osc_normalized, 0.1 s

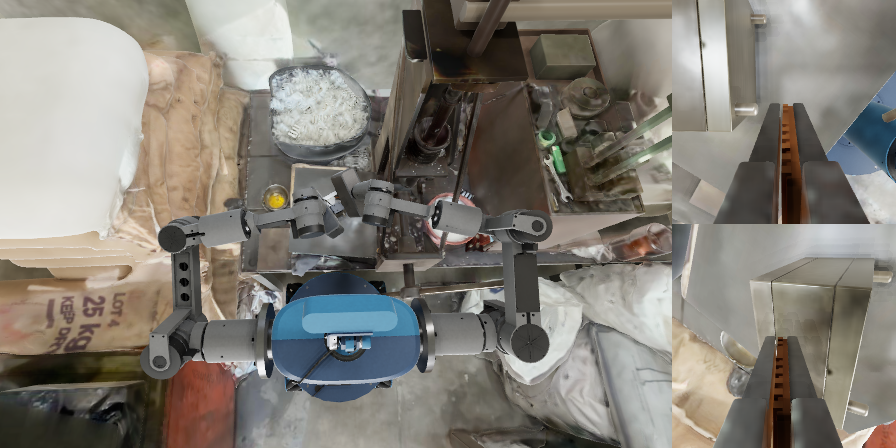R 418 -3 220, 28 33 -90, -81 -41 -41, 0. L 337 23 229, 11 -19 -97, -85 -52 0, 0. Camera 17 27 1223, 30 -2 -96, -3 -100 1

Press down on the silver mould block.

[-0.025, -0.001, -0.024, -0.002, -0.003, 0.001, 1.00, 0.000, 0.000, 0.000, 0.000, 0.000, 0.000, 1.00]
